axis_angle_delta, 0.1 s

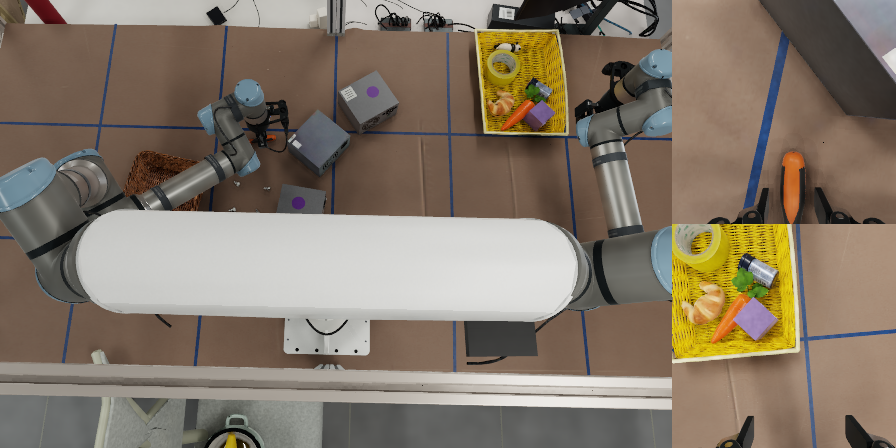R 530 -772 236, -3 4 -100, -9 -100 -3, 88. L 564 231 22, 0 0 -100, -98 -19 0, 45. Camera -147 -9 1627, 25 -1 -97, 1 -100 1

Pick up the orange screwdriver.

left position: 0.1 -0.2 -0.5; gripper: 0.6
